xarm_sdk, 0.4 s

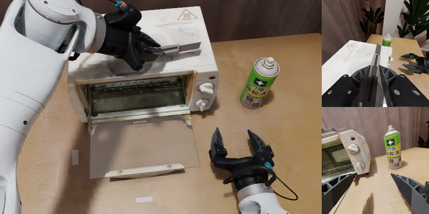R 479 -199 69, 99 1 -17, -4 -96 -27, 87. L 625 -18 243, 23 -75 -62, -95 -30 0, 24. Camera 176 18 745, 51 -6 -86, -11 -99 0
right.set_servo_cartesian([479.5, -199.5, 69.3, -121.5, -71.5, -59.2])
right.set_gripper_position(843)
left.set_servo_cartesian([625.5, -18.3, 242.6, -179.9, -51.6, -72.8])
left.set_gripper_position(236)

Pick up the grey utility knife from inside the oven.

left.set_servo_cartesian([629.8, -14.9, 237.9, -179.9, -52.0, -55.2])
left.set_gripper_position(0)
